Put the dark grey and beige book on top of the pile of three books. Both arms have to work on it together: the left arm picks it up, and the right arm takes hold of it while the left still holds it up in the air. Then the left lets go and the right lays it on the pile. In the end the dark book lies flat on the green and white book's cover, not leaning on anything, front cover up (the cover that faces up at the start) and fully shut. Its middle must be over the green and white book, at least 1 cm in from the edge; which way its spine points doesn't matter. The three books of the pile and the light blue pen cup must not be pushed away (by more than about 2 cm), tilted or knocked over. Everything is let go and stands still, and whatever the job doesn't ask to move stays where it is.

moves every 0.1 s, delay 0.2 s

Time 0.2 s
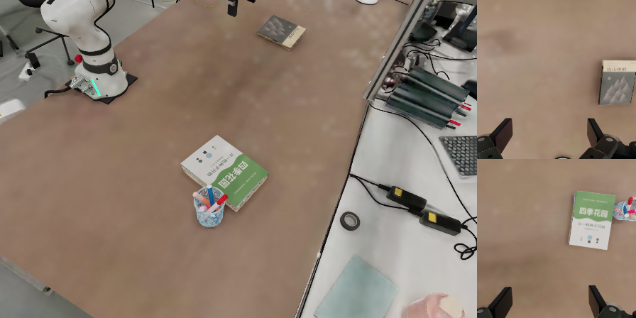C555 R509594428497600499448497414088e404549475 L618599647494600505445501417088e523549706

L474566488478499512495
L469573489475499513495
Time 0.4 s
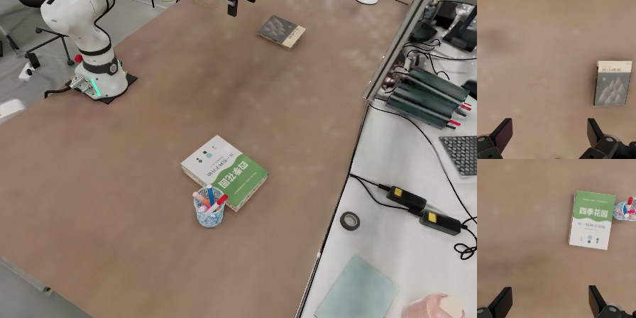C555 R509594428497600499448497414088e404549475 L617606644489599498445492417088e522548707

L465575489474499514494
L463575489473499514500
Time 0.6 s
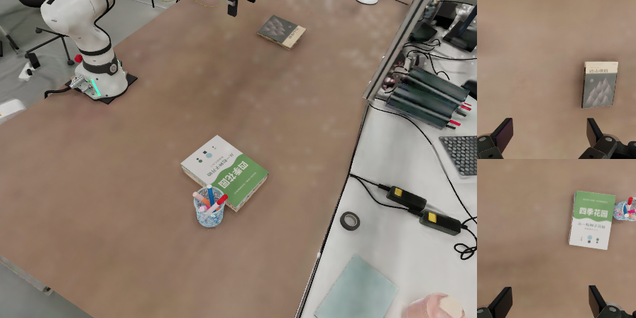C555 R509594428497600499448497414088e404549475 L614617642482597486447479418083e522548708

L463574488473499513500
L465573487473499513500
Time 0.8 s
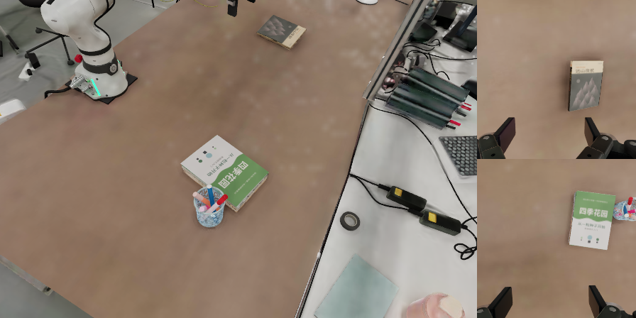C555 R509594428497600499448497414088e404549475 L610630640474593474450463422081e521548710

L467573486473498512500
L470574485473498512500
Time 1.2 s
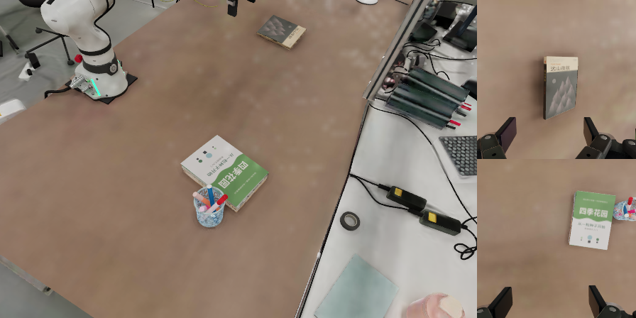C555 R509594428497600499448497414088e404549475 L599653635461577449459436435081e525549709

L479576483475499512493
L480574482475499512500
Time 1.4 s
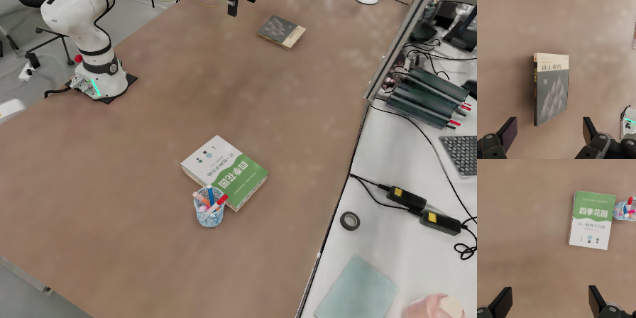C555 R509594428497600499448497414088e404549475 L594665633456566439464425444074e530551707

L482562482477499512500
L486552483480500511500
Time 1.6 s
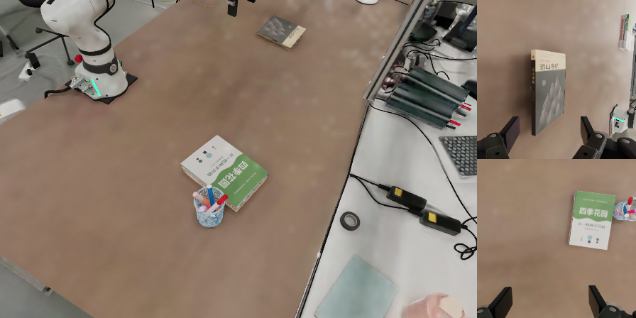C555 R509594428497600499448497414088e404549475 L590677632453556432470417453072e538556704

L493534485484500508500
L500521486487500505500
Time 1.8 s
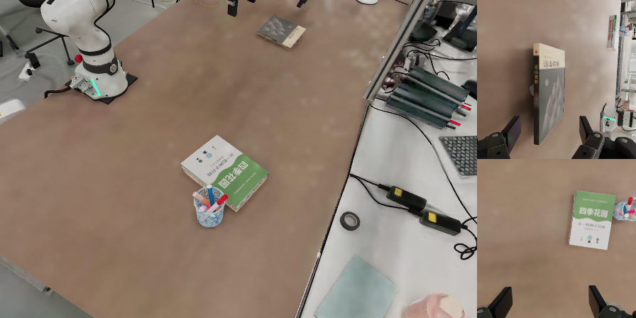C555 R509594428497600499448497414088e404549475 L586687630451547427475412460072e546562701

L505507488491500502500
L506499491493500501500
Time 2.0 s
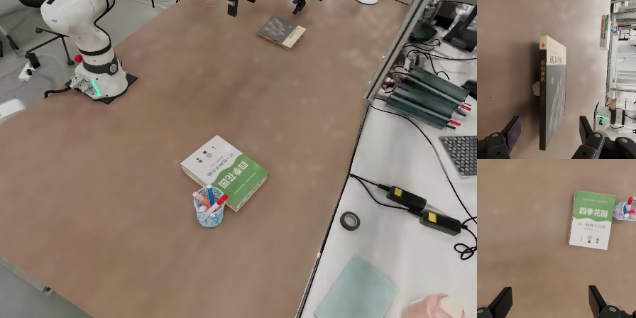C555 R509594428497600499448497414088e404549475 L584693629449541424479409465072e551566700

L506494492495500500500
L506492493496500500500
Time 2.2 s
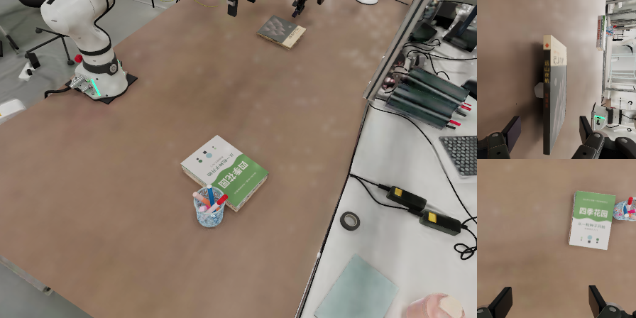C555 R509594428497600499448497414088e404549475 L585694629449539423479408467072e553568699

L505493494496500500500
L504494494496500501500
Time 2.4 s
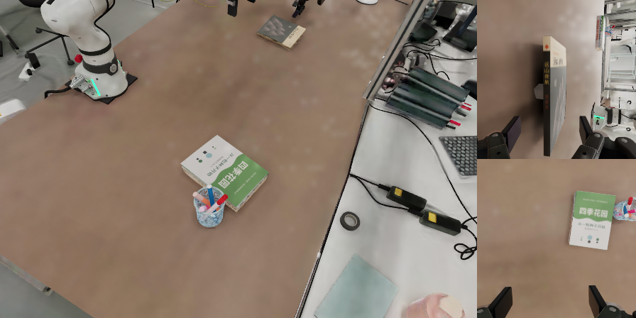C555 R509594428497600499448497414088e404549475 L585694628449539423479408468072e554569699

L503496496497500501500
L502498497
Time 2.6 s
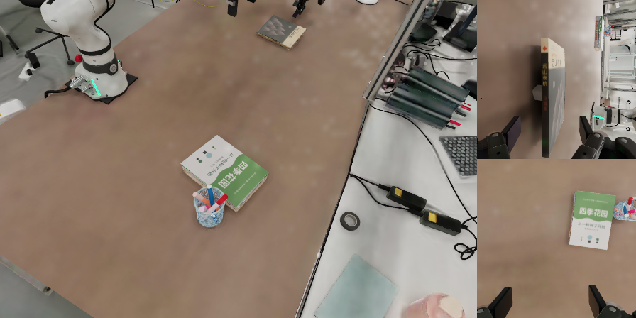C555 R509594428497600499448497414088e404549475 L585693628449538423479407469072e554569700

L501500498
hold
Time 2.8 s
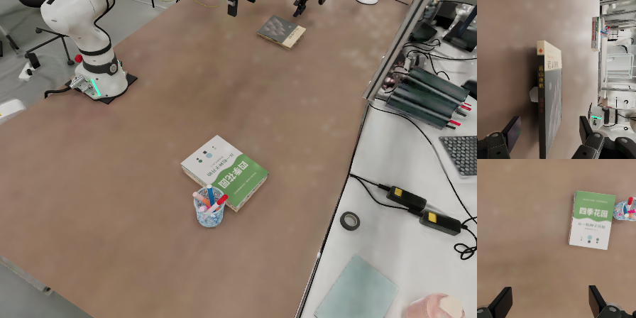C555 R509594428497600499448497414088e404549475 L586692627449536422479407470072e554569700

hold
hold
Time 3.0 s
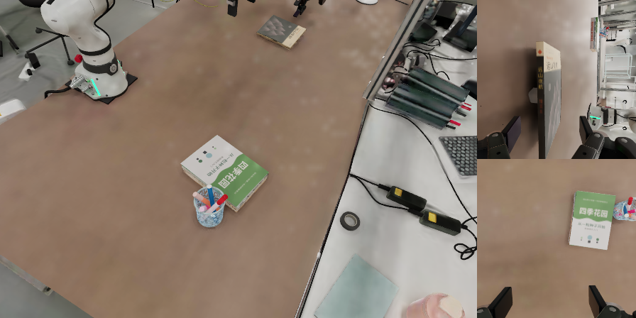C555 R509594428497600499448497414088e404549475 L586692627449536422480407471072e554569700

hold
hold
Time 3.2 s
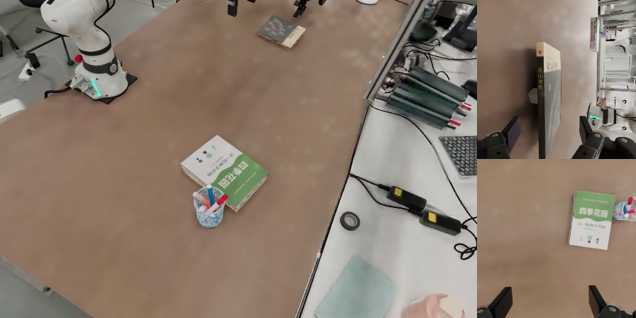C555 R509594428497600499448497414088e404549475 L586692626448536422480407471072e555570700

L497505495
L493510490
L488517482
L484524476
L483524473
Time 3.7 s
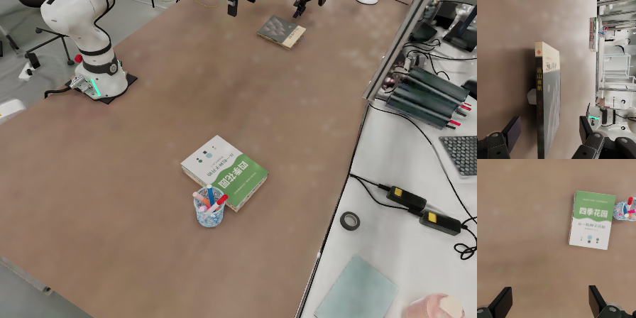C555 R509594428497600499448497414088e404549475 L585693624448534422481406472072e555570699

L482521473502501498500
L484514474503501498500
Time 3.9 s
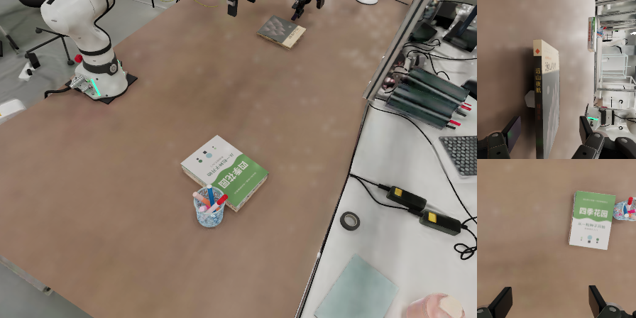C555 R509594428497600499448497414088e404549475 L582696621448533421481406473072e556572697

L486509476503501497500
L488507480503500497500
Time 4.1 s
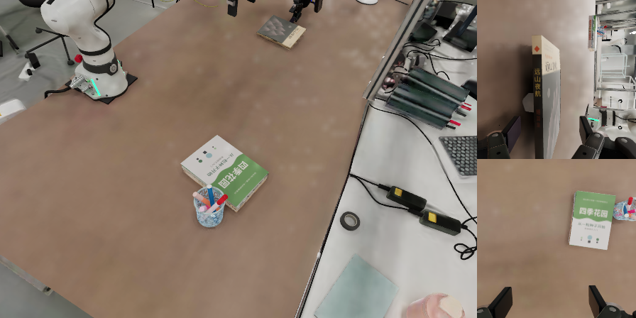C555 R509594428497600499448497414088e404549475 L579698616447533421481405473072e556573695

L490506483503500498500
L493506491503500498500
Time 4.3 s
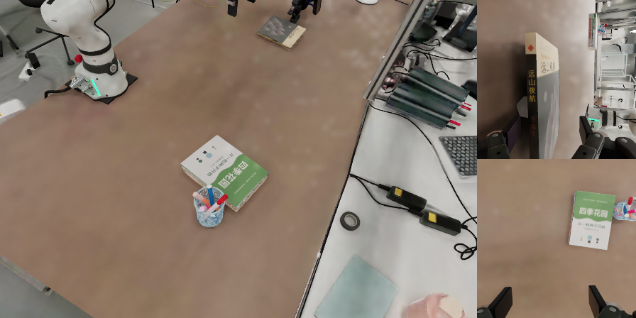C555 R509594428497600499448497414088e404549475 L577698613447533422481406473072e556573694

L496506496503499498500
L499507500503499498500
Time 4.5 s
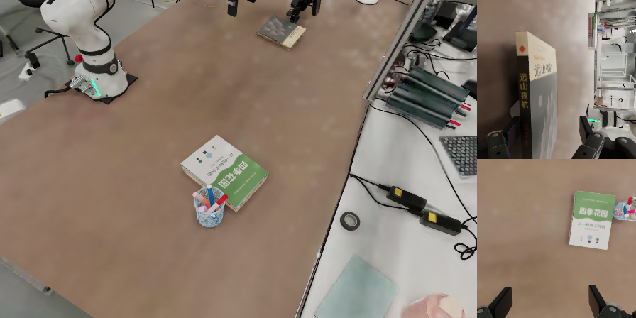C555 R509594428497600499448497414088e404549475 L575698610447533422481405474072e555573693

L499507501503499498500
L499507502503499498500
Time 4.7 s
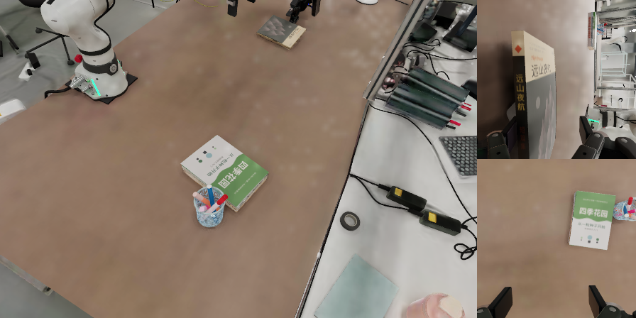C555 R509594428497600499448497414088e404549475 L575698610447533422481405474072e555573693

L499506502503500498500
L498505501503500498500
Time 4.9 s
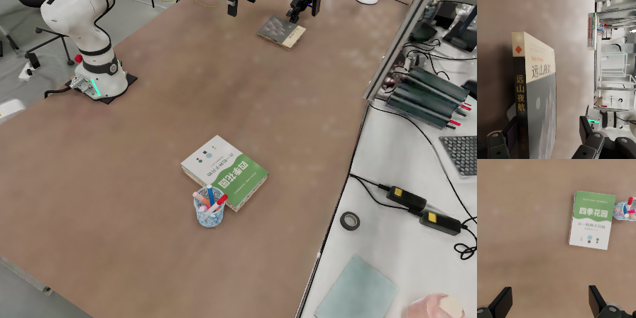C555 R509594428497600499448497414088e404549475 L576698610448533422480406473072e555573693

L497503501
L497501501
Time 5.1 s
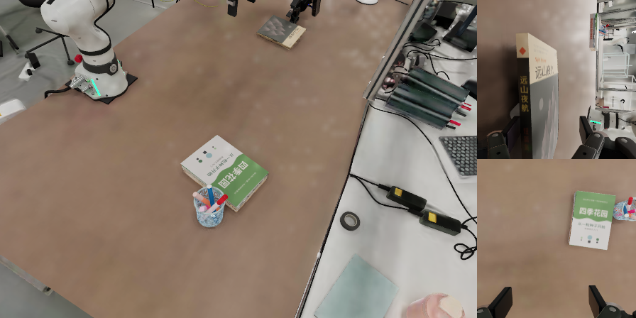C555 R509594428497600499448497414088e404549475 L576699610448535422480406472072e555573692

L498499502
L500498503
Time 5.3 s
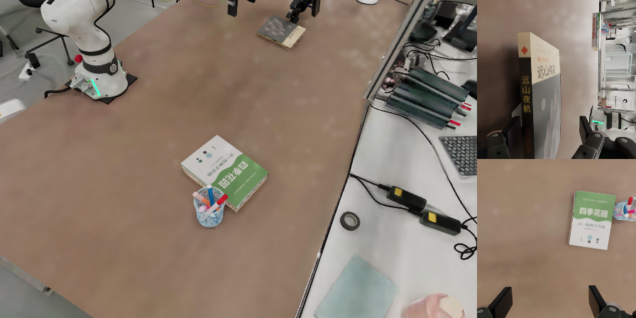C555 R509594428497600499448497414088e404549475 L575700610448536422479407471072e555573692

L501497503
L500497502
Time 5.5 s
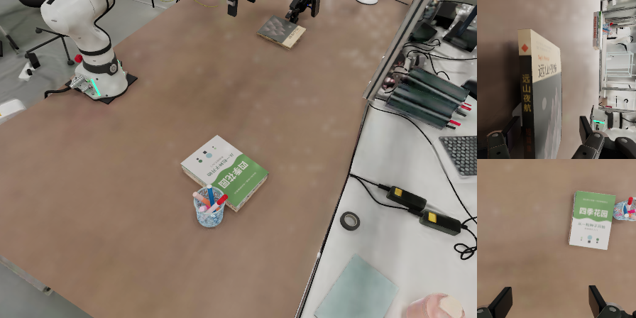C555 R509594428497600499448497414088e404549475 L575700610448536423479407471072e555573692

L499496501
L499496500
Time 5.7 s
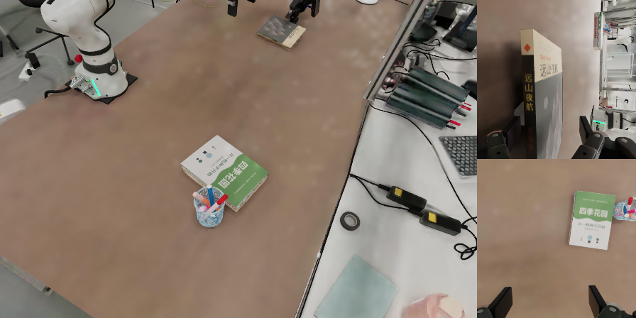C555 R509594428497600499448497414088e404549475 L575700610448536423479407471072e555573692

L499497500
hold
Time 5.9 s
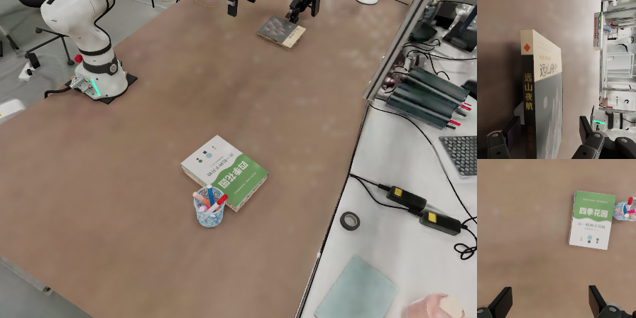C555 R509594428497600499448497414088e404549475 L575700610448536423479407471072e554573692

hold
hold
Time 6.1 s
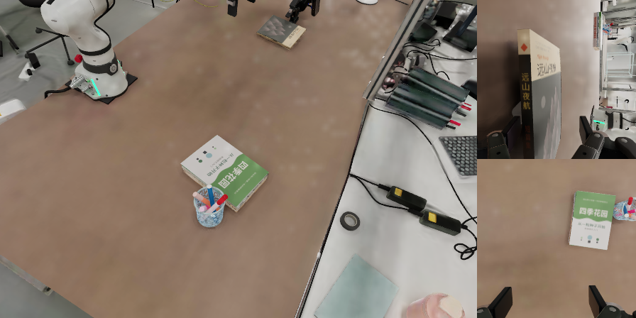C555 R509594428497600499448497414088e404549475 L575699610448536423478407471072e554572692

hold
hold
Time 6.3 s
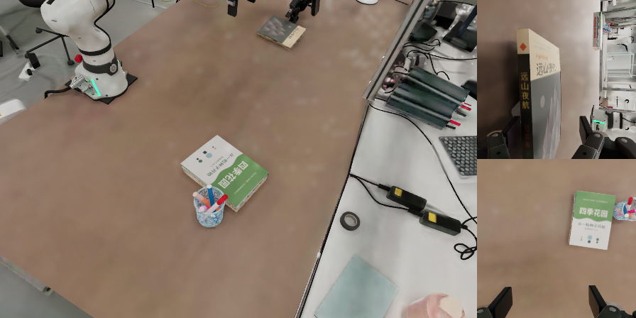C555 R509594428497600499448497414088e404549475 L575699610448536423479407471072e554572692

R502504503502500499500 L500500499500500501460
R504507506504499498500 L500500499500500501460
R509517515509499496500 L500500499500500501460
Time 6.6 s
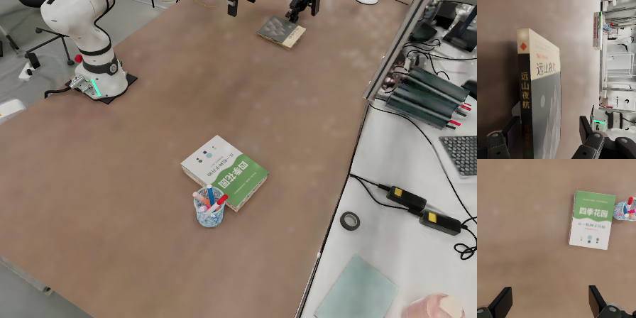C555 R509594428497600499448497414088e404549475 L575699610448536423479407471069e554572692

R513524521514498494500 L500499499500500501460
R516534528519497491494 L500499499500500501460
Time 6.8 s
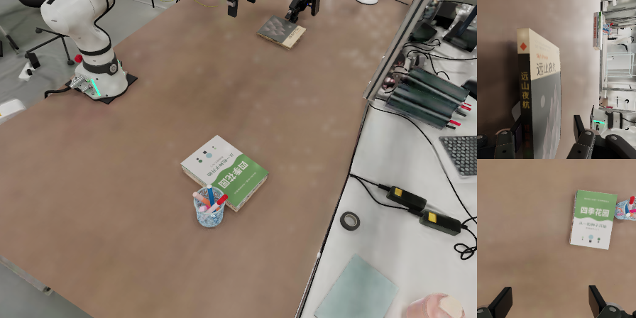C555 R510595430498600501449500414088e404549475 L575699610448536423479407471049e554572692

R518539531522496490494 L500499499500500501461
R518543533524496489492 L500498499500500501470
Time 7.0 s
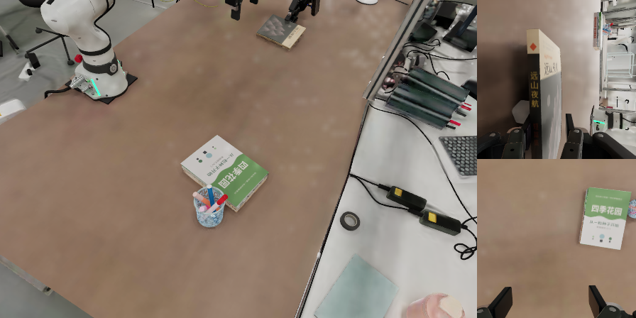C555 R513600435501599510450509414086e404549475 L575699610448536423479407471030e554572692

R518543534524496488500 L500498499500500501480
R519543535525496488494 L500498499500500500488
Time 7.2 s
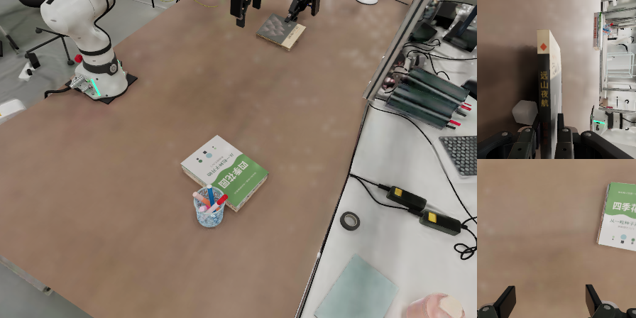C555 R516606440506597522452522415081e404549475 L575699610448536423479407470013e554572692

R519543536525496488500 L500497499500500500488
R520543536525497488494 L500489499500500500488
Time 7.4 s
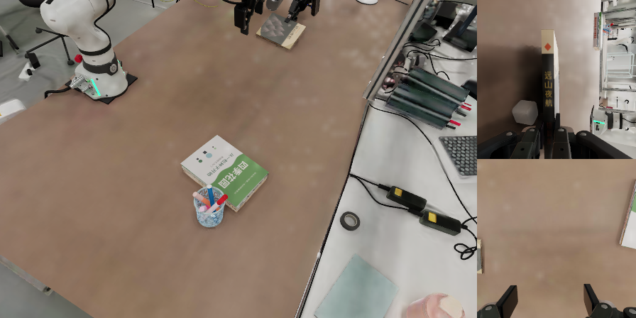C555 R519613446510593535455536418077e405549474 L575699610448536423479407470013e554572692

R521542535524497488500 L500480499
R521542535524497487493 L499462494499500501490
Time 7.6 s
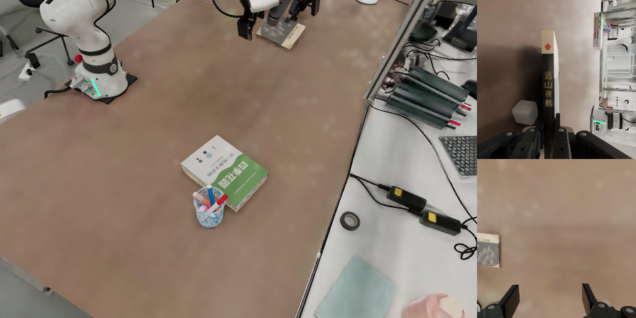C555 R522620452514587547459549423075e406550473 L575699610448536423479407470013e554572692

R521541535524497487500 L497446490
R522541535524497487494 L492442472496501502490
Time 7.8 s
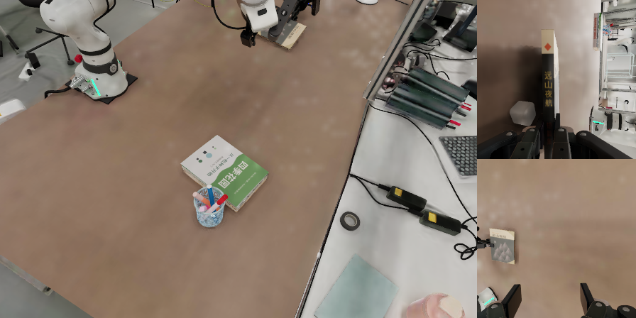C555 R525626458518579558463560429070e408551472 L576697609448536422480407470013e552571692

R523541534524497488500 L487445455494501503490
R524541534525497488495 L482458436492502505490
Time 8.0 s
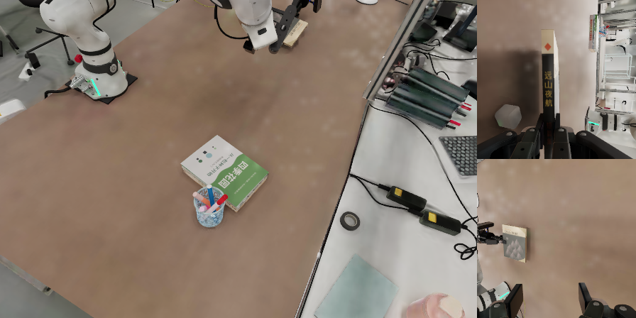C555 R528633464521570568468571437067e412553470 L576689606448535422480406471013e550568693

R525541534525498488500 L481470424491502507490
R524540534525497487494 L484479416490502508490
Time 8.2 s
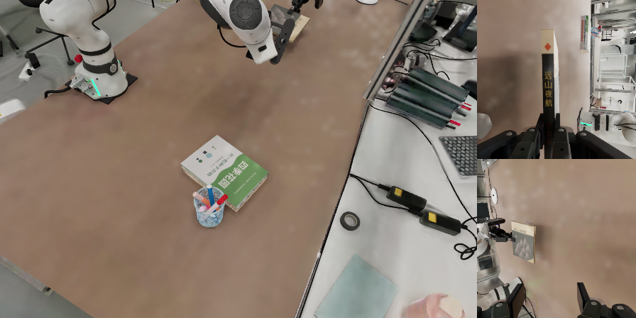C555 R531639469523560577473580446064e416556468 L573681598447531421482405474013e547566692

R523538535526497487500 L489485413489501508490
R523536534526496488494 L493489411489501508490
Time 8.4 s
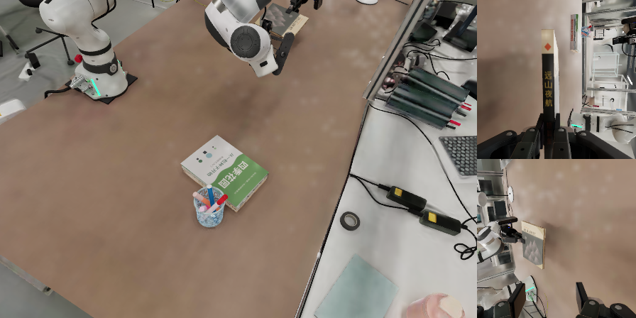C555 R534647475525548584478587456061e422559465 L568676586445526421485403479013e546567689

R524535533526496488500 L496491410489501508490
R525531528524497488500 L498491410489501508490
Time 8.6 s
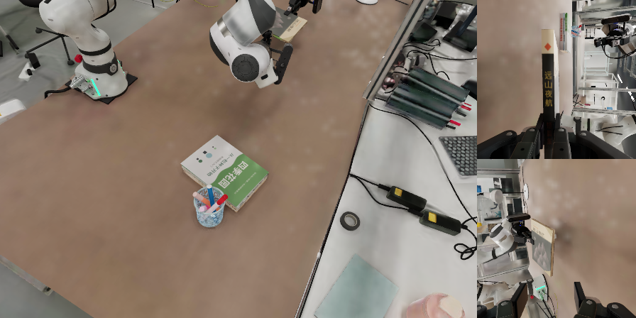C555 R536654481526536590484593467057e427565461 L565673574443520420489402484013e547570685

R526528524523497488500 L499491411489500508490
R523521518519498490500 L502493420490500506490
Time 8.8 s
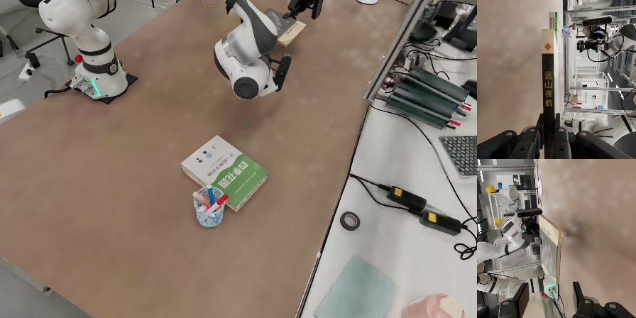C555 R539660487525524594489597478055e433571458 L562671561441514420493401489013e548575680

R521515513516498491500 L504495429491499505490
R518508507513499493500 L508497446493499504490
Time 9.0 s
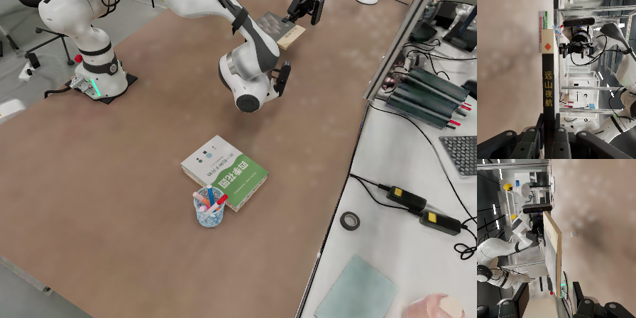C555 R541665491525514596493599488055e438578455 L559669549440508420496400493013e550581675

R515503504510499494500 L512498459495498503490
R512498500507500495500 L514499474496498502490
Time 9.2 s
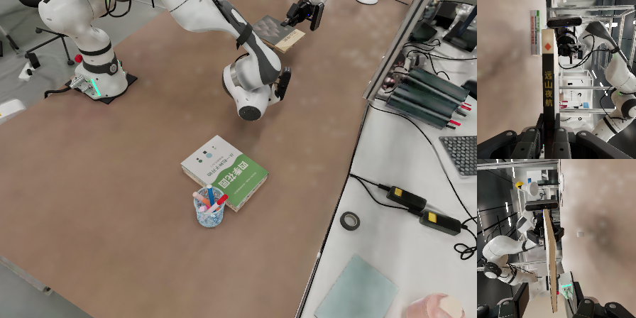C555 R543668494524507597496600494055e442583453 L558668541439504421498400496013e550586672

R509494498505500496500 L516500483497498501490
R507492497504501497500 L515500489498498501490
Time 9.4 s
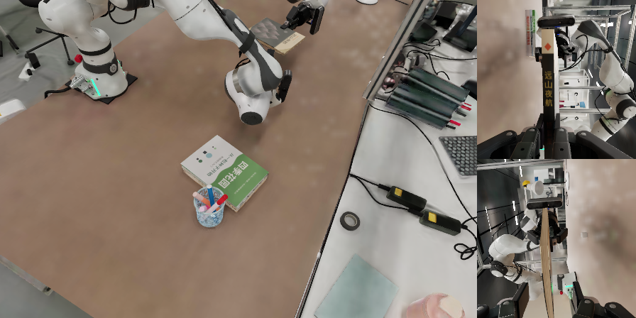C555 R544670495524504597497600497055e443587452 L558668537439502421499400498013e551589670

R505492497503501497500 L513500492498498501490
R504492497503501498500 L511500493
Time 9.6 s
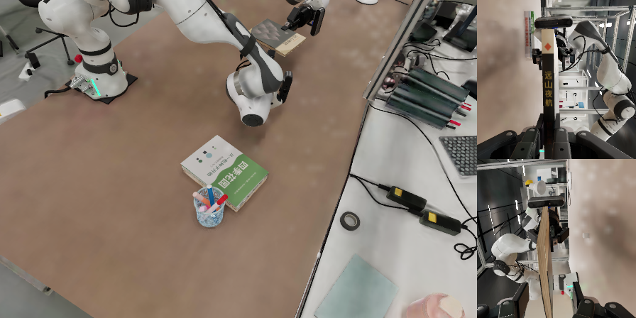C555 R545670495524503597498600498055e444588452 L558668536439502420500400498013e551590669

R504493497502501498500 L510499494
R503495497 L509499494
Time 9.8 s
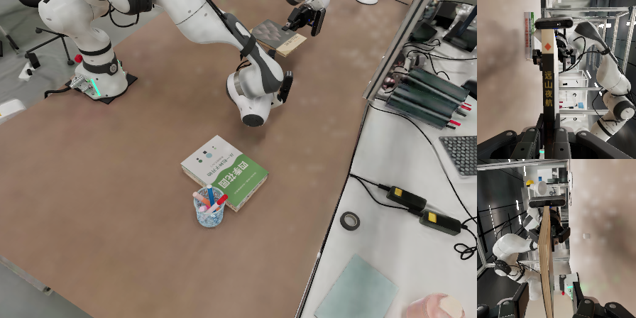C555 R545669495524502597498600498055e444588451 L559668536440501420500400498013e551590669

R502497498 L507499496
L505500498
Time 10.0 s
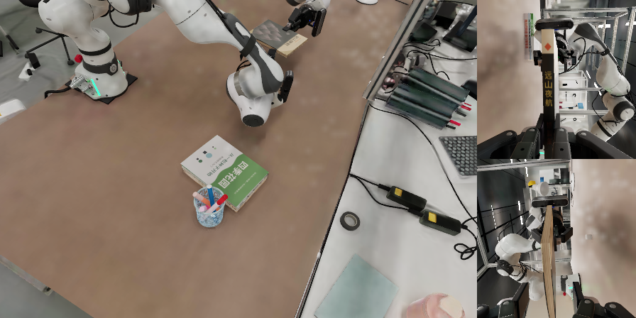C555 R545668494524501597499600499055e444588451 L560668535440501420500400499013e552591669

L503500500
hold
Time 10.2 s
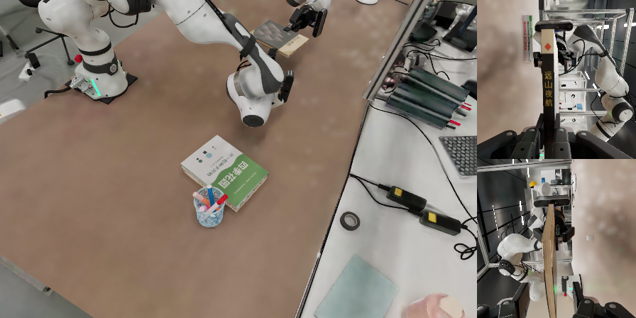C555 R546667494525500597500600500055e443588451 L561668534440500420500400500013e552592669

hold
hold
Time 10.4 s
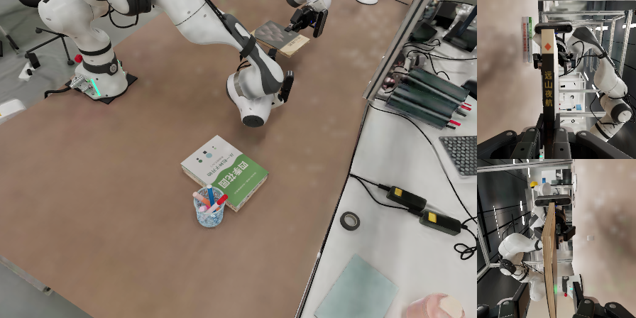C555 R546668494525500597500600500055e444588451 L562668534441499419501400500013e553593669

hold
hold
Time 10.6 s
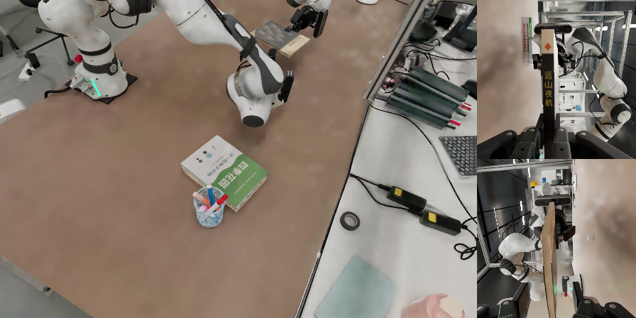C555 R546667494525500597500600500055e444588451 L562668534441499419501400500013e553593669

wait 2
R502499508
R505498516499499501500
R509497527
R512498536497499502500
R513500537497500502500
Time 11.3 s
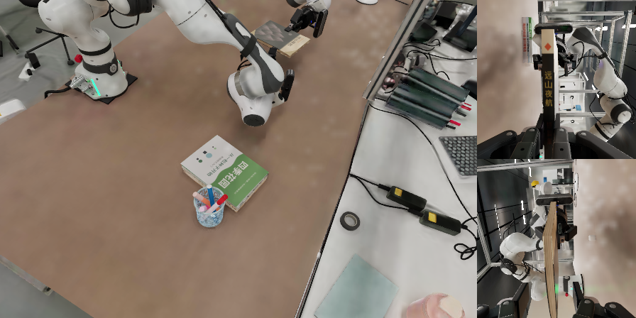C555 R546666497524499597500600501055e444588452 L562668534441499419501400500013e553593669

R511502535497500503500
R508502526497501503500
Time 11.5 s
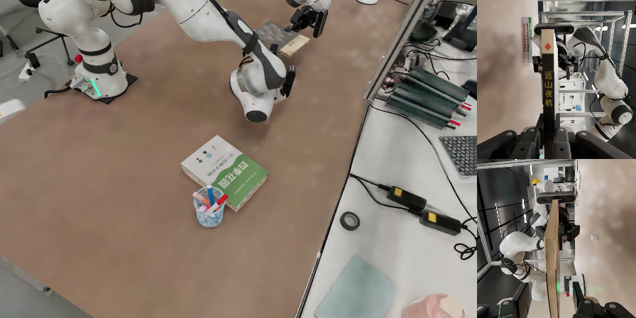C555 R548666503523499597501600501055e445588454 L562668534441499419501400500013e553593669

R506502517497501503500
R504502508497501503500
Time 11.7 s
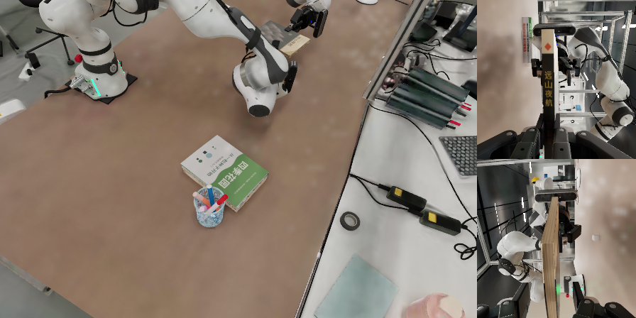C555 R549666508522499597501600501055e446588455 L562668534441499419501400500013e553593669

R502502503497502503500
R502502501497502503500
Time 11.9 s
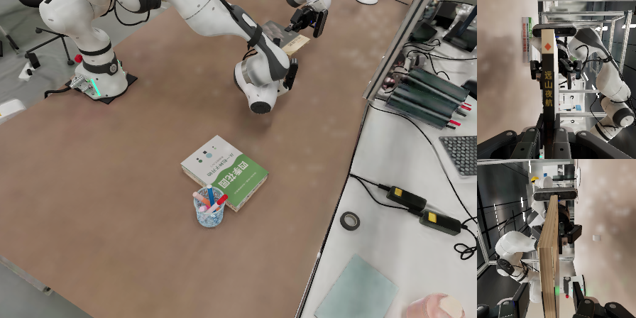C555 R550666510522499598501600500055e446588456 L562668534441499419501400500013e553593669

R501502501498501503500
R501501501498501503500
